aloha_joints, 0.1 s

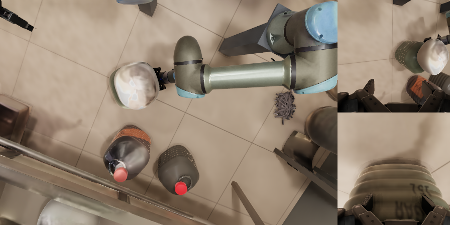R joints 211 26 73 -224 -85 -7, -421 79 135, -37 43 -82, -76 -65 0, 88. L joints 206 -59 114 -129 -71 -65, -402 621 637, -18 -41 -89, 1 -91 42, 87. Camera -314 85 1531, -18 -14 -97, 43 -90 5
[3.591, -1.022, 1.995, -2.243, -1.231, -1.127, 0.99, 3.688, 0.455, 1.281, -3.913, -1.490, -0.123, 1.00]

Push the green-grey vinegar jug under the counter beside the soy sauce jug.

[3.591, -1.022, 1.995, -2.243, -1.231, -1.127, 0.99, 3.689, 0.436, 1.280, -3.913, -1.489, -0.123, 1.00]
